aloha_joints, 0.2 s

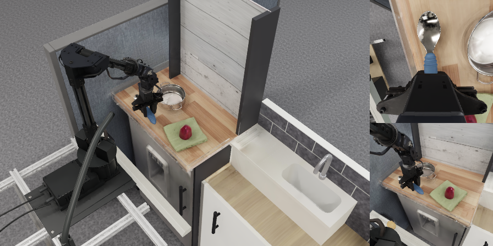R joints 19 -1 43 5 46 -63, 219 71 45, -1 0 -100, 98 -21 -1, 22. Camera -241 -662 929, 43 52 -74, 77 -64 0
[0.335, -0.010, 0.756, 0.086, 0.803, -1.096, 0.39]

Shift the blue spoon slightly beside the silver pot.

[0.339, -0.024, 0.750, 0.072, 0.811, -1.078, 0.00]
